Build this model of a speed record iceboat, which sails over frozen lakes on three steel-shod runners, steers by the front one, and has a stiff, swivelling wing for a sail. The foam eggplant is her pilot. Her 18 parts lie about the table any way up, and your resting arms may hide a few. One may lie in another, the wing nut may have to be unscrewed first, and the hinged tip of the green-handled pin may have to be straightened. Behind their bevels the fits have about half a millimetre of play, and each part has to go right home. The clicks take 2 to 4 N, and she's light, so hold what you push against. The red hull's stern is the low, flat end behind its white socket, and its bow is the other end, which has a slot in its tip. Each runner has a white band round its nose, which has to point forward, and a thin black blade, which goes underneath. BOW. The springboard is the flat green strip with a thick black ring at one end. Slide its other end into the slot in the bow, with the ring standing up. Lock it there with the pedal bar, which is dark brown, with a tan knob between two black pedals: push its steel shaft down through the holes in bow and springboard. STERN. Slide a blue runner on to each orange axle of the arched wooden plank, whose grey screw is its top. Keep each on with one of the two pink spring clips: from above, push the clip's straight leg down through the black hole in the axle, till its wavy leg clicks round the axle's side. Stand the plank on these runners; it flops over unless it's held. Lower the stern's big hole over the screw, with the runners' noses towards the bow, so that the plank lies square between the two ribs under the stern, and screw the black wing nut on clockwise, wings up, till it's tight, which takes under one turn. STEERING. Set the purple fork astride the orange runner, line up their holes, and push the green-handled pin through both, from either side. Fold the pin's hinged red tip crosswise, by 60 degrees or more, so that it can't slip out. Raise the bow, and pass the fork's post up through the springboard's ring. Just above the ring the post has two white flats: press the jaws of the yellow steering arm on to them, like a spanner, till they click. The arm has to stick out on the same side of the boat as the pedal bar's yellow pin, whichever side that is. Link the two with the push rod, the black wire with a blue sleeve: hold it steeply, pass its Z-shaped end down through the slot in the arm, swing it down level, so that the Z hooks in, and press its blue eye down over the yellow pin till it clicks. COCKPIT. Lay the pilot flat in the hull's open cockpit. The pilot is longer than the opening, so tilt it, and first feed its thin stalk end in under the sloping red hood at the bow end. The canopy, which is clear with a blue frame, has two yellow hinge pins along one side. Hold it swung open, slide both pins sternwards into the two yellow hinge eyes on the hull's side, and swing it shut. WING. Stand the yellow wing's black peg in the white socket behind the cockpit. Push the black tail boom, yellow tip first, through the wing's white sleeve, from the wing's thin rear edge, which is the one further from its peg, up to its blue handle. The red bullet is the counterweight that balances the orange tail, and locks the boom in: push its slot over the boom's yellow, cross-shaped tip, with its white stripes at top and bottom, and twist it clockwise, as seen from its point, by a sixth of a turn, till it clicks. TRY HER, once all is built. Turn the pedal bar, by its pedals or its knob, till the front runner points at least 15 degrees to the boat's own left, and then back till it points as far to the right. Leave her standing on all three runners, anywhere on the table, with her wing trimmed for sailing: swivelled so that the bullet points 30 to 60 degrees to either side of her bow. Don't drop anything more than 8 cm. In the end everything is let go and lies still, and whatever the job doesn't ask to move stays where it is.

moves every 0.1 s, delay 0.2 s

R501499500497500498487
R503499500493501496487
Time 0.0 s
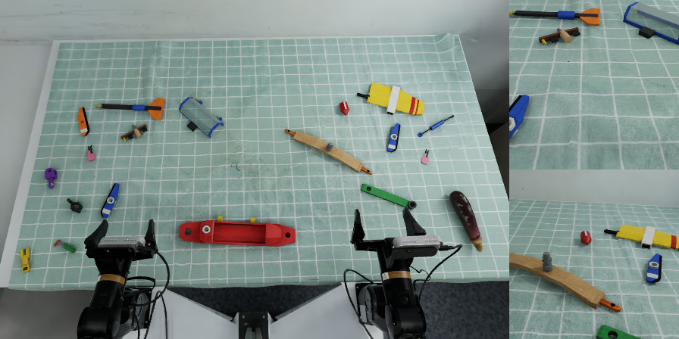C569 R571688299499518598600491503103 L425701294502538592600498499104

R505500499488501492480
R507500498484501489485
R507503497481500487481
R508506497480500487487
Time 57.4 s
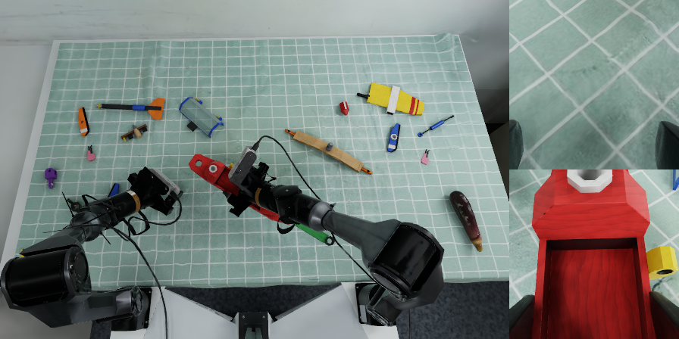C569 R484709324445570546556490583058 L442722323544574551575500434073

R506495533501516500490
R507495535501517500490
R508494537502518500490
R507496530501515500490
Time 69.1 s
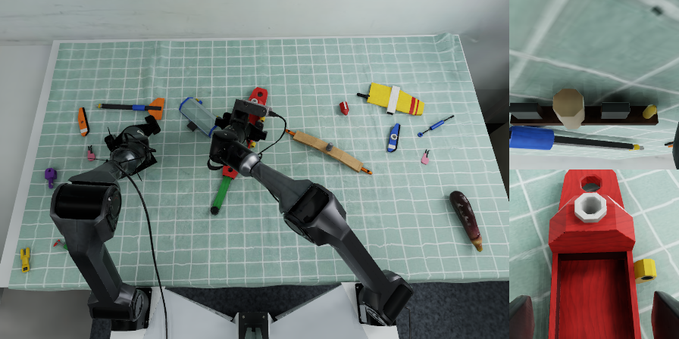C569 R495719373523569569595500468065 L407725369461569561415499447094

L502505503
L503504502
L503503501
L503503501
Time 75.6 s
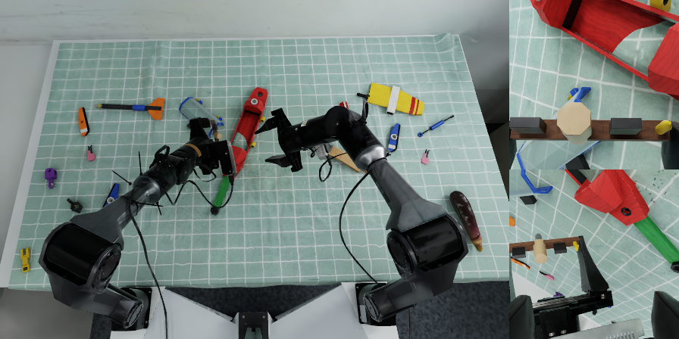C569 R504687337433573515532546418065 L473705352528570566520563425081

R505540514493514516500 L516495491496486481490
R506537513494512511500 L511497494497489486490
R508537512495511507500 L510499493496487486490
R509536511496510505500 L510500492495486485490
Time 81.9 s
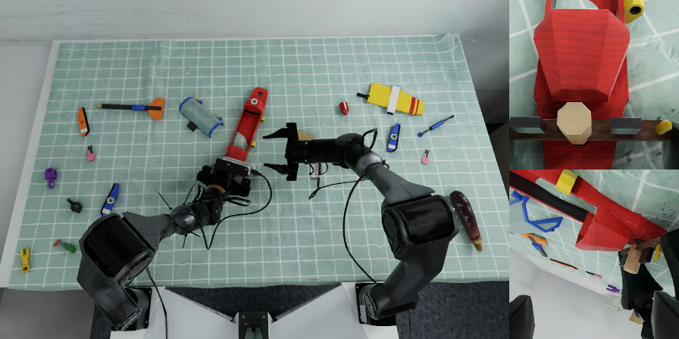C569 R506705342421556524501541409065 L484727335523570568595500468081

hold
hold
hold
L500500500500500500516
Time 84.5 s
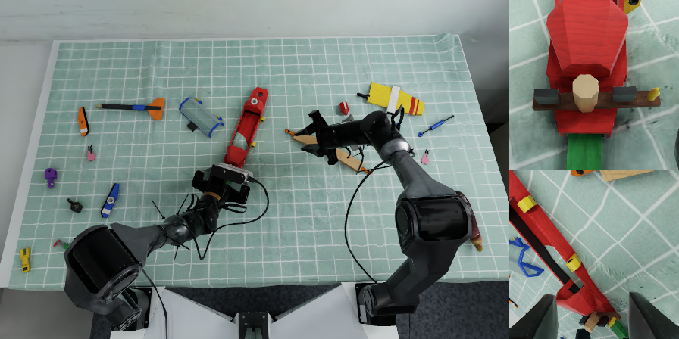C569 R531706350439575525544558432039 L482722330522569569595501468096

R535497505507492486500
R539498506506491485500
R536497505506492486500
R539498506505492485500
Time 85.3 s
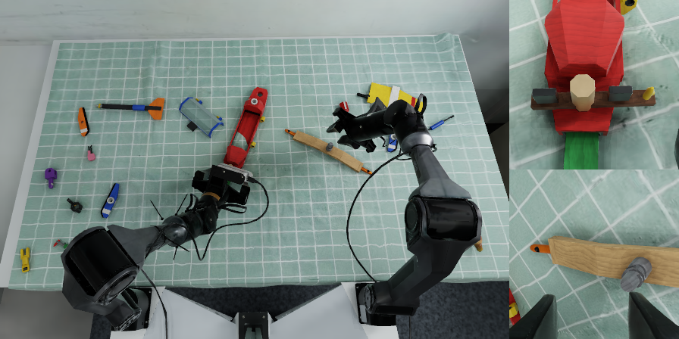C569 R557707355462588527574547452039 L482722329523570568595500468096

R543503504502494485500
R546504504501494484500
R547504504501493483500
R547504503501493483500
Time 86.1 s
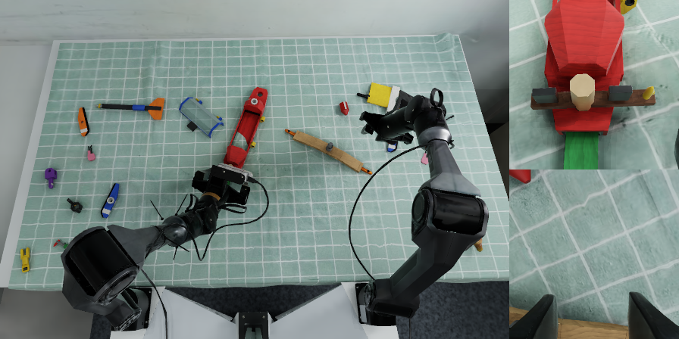C569 R583711358487596526591522465039 L482722329523570568595500468096

R532504505501497489500
R530505506502497490500
R530507506501497490500
R527506506501498491500
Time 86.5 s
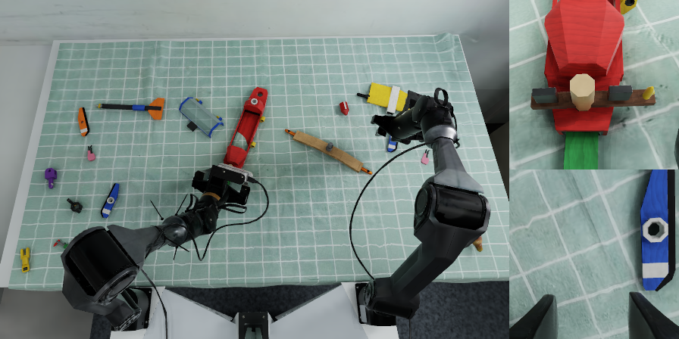C569 R592714358496597524595511470039 L482722329523570568595500468096

R524503506502498492500
R520501506502498493500
R516499505502499495500
R513500505502500496500
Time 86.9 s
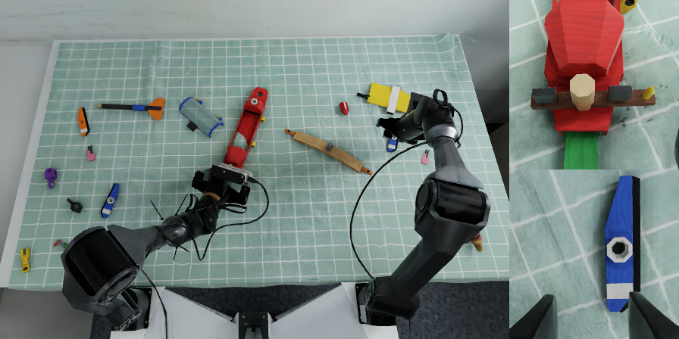C569 R598717359502597524596505472039 L482722329523570568595500468096

R511502505502500497500
R511503506502500497500
R511504506502500497500
R510503505502500497500
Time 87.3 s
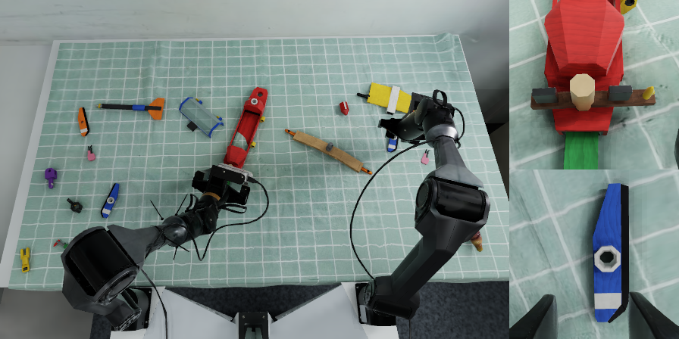C569 R600718359504597524596503473039 L482722329523570568595500468096

R509500505502500497500
R508498504
R508498503
R507497503
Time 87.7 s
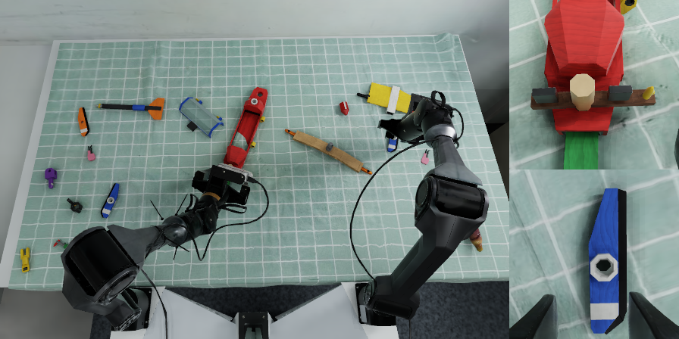C569 R600720360504597524596502473039 L482722329523570568595500468096

R507496503
R506497502
R504497502
R502498501
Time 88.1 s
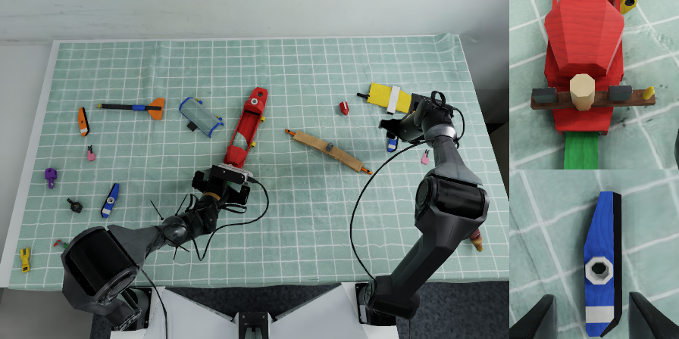C569 R602720360506597525596501473039 L482722329523570568595500468096

R501498501
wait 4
R501504501
R501509501
R502514502500500501500
R503518502
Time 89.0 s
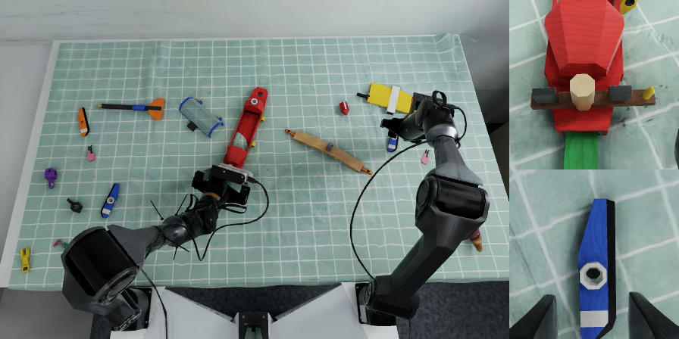C569 R602720361506596526596501473039 L482722329523570568595500468096

R502519500500500502500
R500515500
R498514499
R497514499
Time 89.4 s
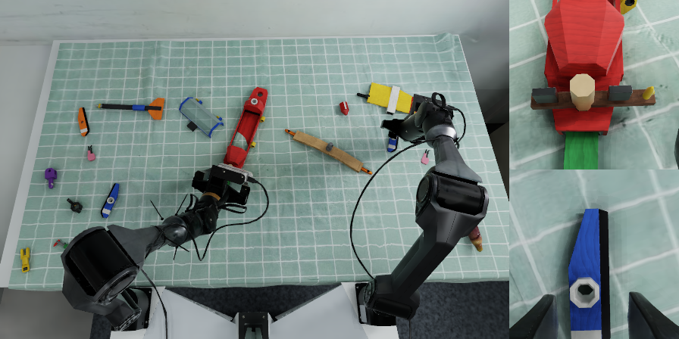C569 R604723362507596527596501473039 L482722329523570568595500468096

R497515498
R497514498
R497514498
R497513498
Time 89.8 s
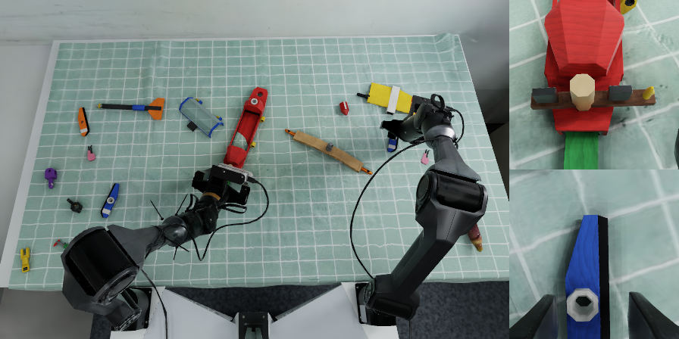C569 R605726363507596528596501473039 L482722329523570568595500468096

R497511497
R496508497
R496507497
R496507496
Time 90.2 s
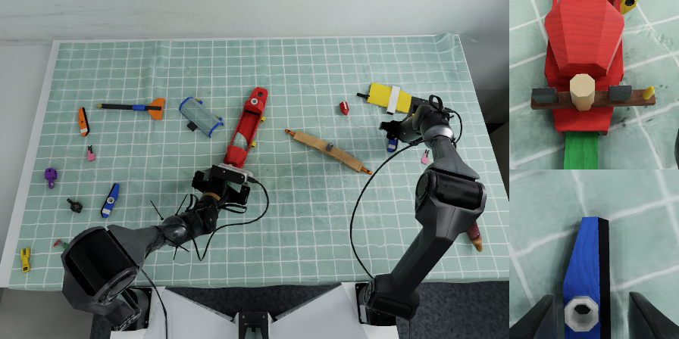C569 R605728364507596528596501473039 L482722329523570568595500468096

R496507496
R497506497
R498504498
R499501499
hold
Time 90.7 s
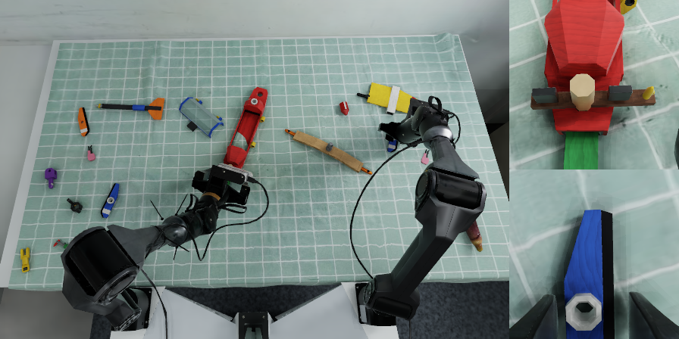C569 R604729363505596527596502473039 L482722329523570568595500468096

R500500500500500500474
R500500500500500500474
R500500500500500500487
R500500500500500500488
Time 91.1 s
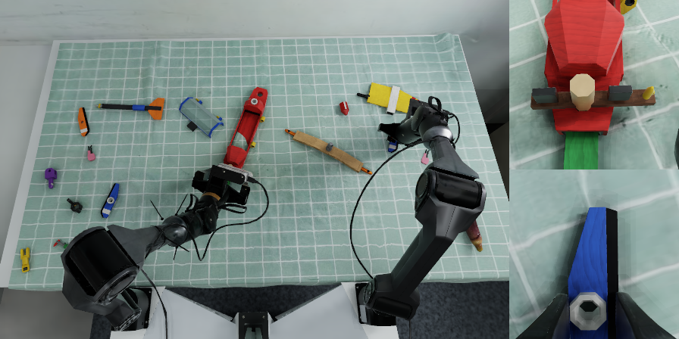C569 R604729363505596526596502473025 L482722329523570568595500468096

R500500500500500500488
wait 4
R500496500
R500492500
R500489500
R500486500
R500486500
R500487501
R501488503
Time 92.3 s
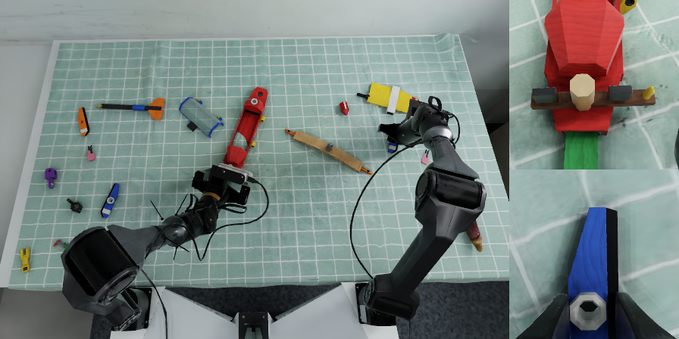C569 R604729362505597525596502473025 L482722329523570568595500468096

R501489503
R501489503
R501490503
R501491502
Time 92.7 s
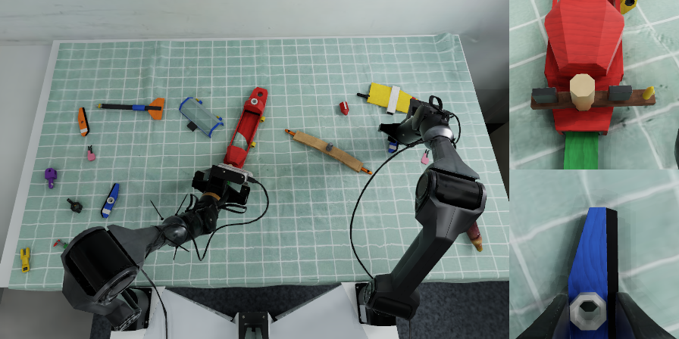C569 R604728362505597525596502473025 L482722329523570568595500468096

R500495501
R500498500
hold
hold
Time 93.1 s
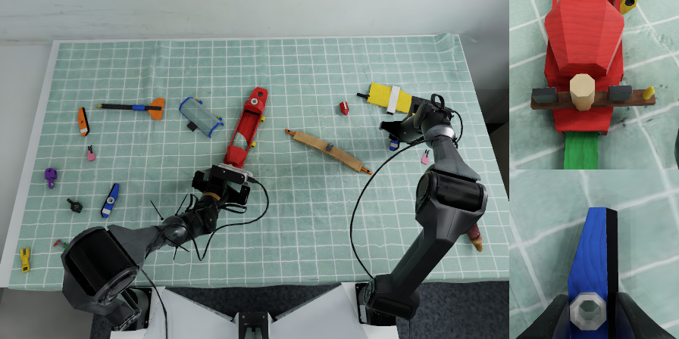C569 R604726362505596526596502473025 L482722329523570568595500468096

R500493491497500500490
R500486482494501501490
R490482475492500501490
R480482472491499501490
R472484471490498500490
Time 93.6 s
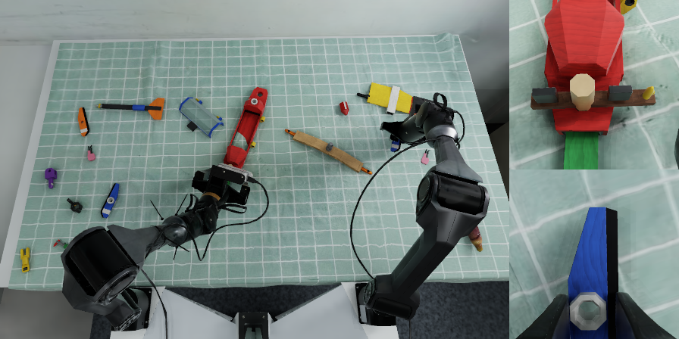C569 R603722359504597522596502473025 L482722329523570568595500468096

R465491471490496500490
R462495472490495499490
R461497473491495499490
R473500480493496499490
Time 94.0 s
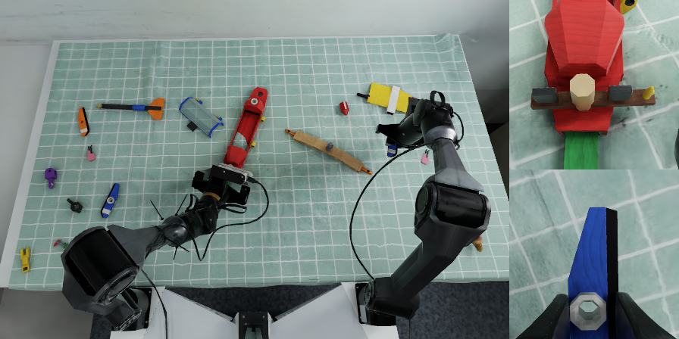C569 R593715351503599514597501475025 L482722329523570568595500468096

R473501480494496498490
R470501477494495497490
R466501474494495497490
R474502480495496497490
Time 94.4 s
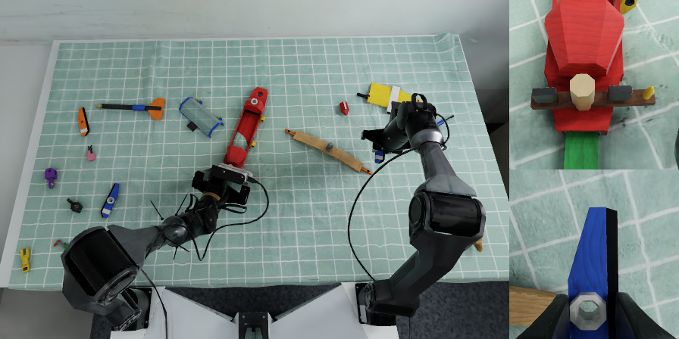C569 R585714346503599510598499480025 L482722329523570568595500468096

R475503478495496497490
R472503475495495496490
R468503471495494496490
R476504478496495496490
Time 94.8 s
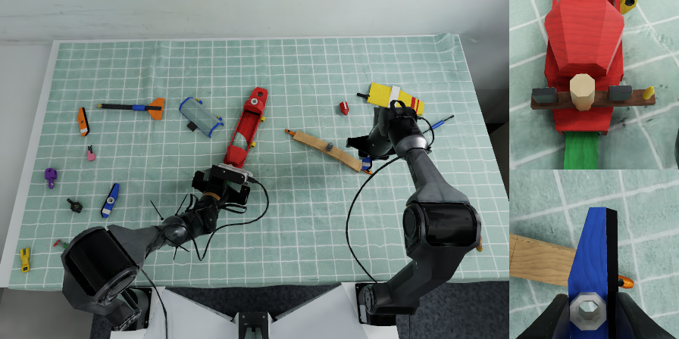C569 R573712339505600507599496485025 L482722329523570568595500468096

R477504477497495496490
R475505473497495495490
R471505469497494494490
R478505477498495495490
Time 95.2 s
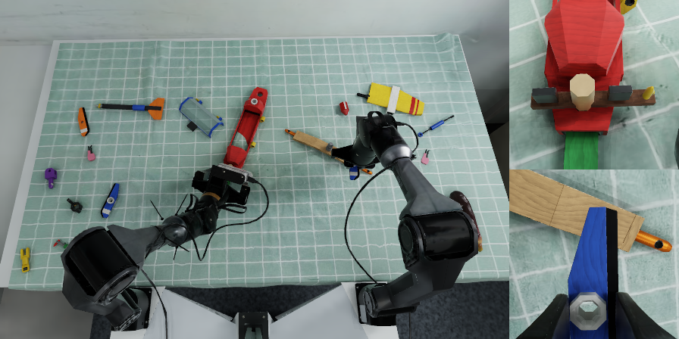C569 R565712333507600505599493491025 L482722329523570568595500468096

R480506476499494495490
R478507472500493494490
R474508468501492494490
R481506477501494495490
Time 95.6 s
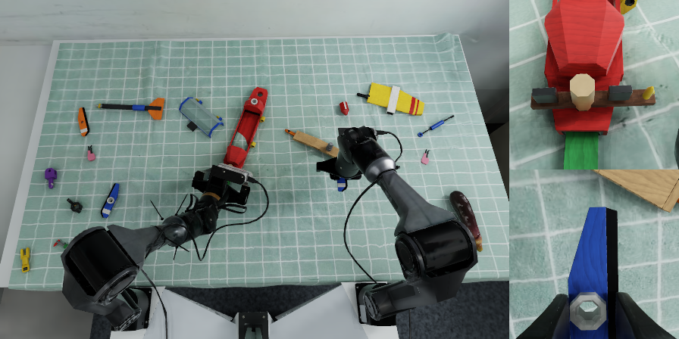C569 R556712325511599505599489498025 L482722329523570568595500468096

R481507479503494496490
R478509477505492496490
R473510472506490495490
R480508479505493497490
